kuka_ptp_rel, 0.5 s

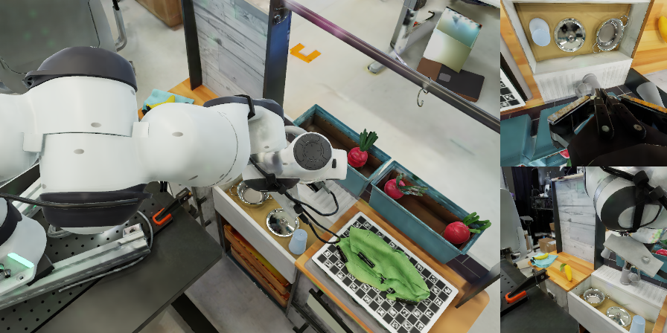R joints -59 60 34 -102 -6 161 -35, 630 -235 132, 33 30 -89, -4 95 30, 2. Camera 145 -595 1044, 36 42 -83, 75 -66 -1

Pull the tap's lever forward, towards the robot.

PTP_REL {A1 2.89, A2 3.91, A3 0.58, A4 9.03, A5 0.04, A6 -4.02, A7 -0.51}
GRIP(0.0)
